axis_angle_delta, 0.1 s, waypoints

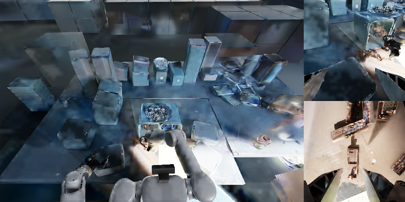R 412 44 38, 0 0 -100, 86 -52 0, 30. L 254 405 325, 77 -30 -56, -36 -93 0, 83. Camera -112 60 1269, 69 -3 -72, -5 -100 -1

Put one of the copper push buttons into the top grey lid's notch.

right position: 0.0 0.0 -0.6; rotation: 0.47 0.07 -0.88 0.5; gripper: 3.0
